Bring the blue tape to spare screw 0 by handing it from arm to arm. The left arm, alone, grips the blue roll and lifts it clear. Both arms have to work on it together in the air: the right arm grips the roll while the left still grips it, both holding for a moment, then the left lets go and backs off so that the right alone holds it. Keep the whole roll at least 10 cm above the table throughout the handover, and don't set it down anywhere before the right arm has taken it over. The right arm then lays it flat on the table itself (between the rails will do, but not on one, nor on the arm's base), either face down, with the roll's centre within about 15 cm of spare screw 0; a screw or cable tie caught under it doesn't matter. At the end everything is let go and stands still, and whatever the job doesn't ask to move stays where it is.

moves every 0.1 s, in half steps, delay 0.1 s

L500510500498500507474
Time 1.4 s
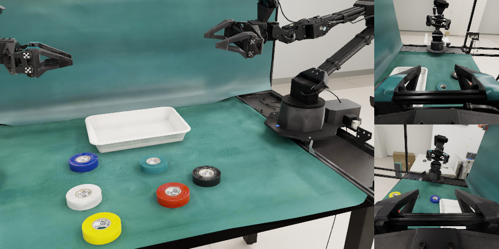C523 R511543480405499470470487595069 L430546455595507530530494405070

L500520500497500514474
L500544503490500534485
L501562501488500549500
L501576501484500562500
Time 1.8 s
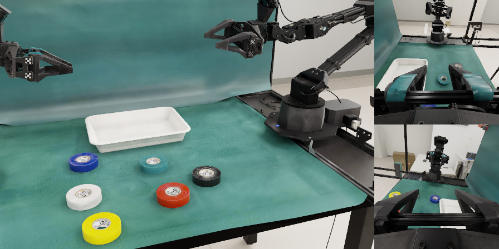C523 R511543480405499470470487595069 L430553455593522529531494405045

L501582501482502569500
L501586501482502572500
L501584501481502570500
L501580501481502570500
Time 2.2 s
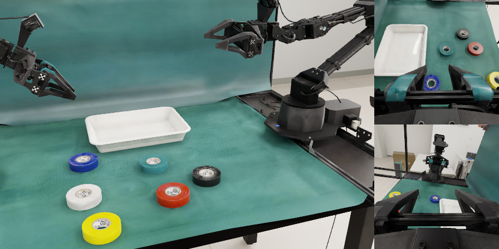C523 R511543480405499470470487595069 L430569455575562523532497405045

L500578500481504570500
L500578500479504571500
L500576503479504571500
L500572503481502567500
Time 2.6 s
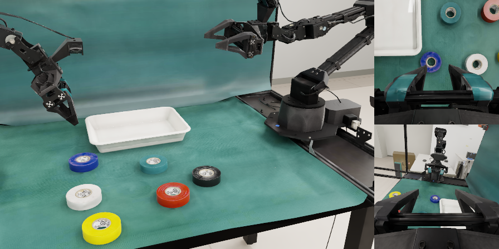C523 R511543480405499470470487595069 L430585455539591511531499405045

L500568500481502564500
L501558501486502549500
L504550502490504534500
L506536503497502517500
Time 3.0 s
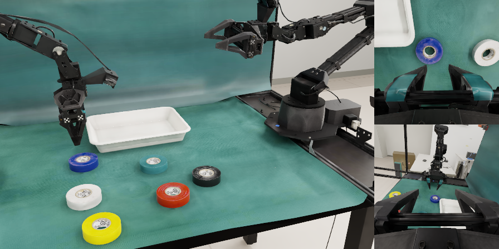C523 R511543480405500470470487595069 L430599455503600500530499405045

L507524502
L507508502
L507498502
L506494500
